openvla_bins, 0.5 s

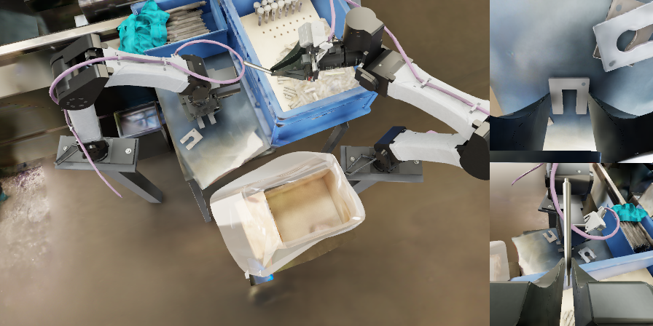R 70 -210 856, -99 12 10, -11 -98 14, 8. L -119 -143 1083, -11 -2 99, 92 -37 10, 50. Camera 1024, 0 -26 -97

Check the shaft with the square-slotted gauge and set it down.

128 128 128 128 128 128 0 129 128 128 128 128 128 22
